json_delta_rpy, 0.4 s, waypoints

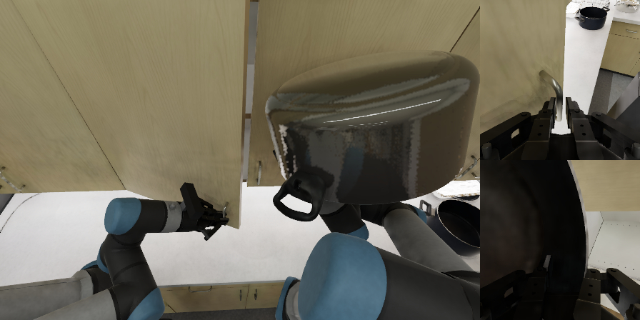R 324 -96 725, 52 57 64, 41 48 -77, 17. L 275 55 442, 30 -72 -63, -92 -39 0, 14. Camera -61 19 1074, 67 -3 -75, -2 -100 2

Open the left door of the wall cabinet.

{"right": {"position": {"x": -0.2, "y": 0.1, "z": 0.1}, "grip": 0.00}, "left": {"position": {"x": -16.1, "y": 9.9, "z": -1.3}, "rotation": {"roll": 0.0, "pitch": 0.0, "yaw": -3.5}}}
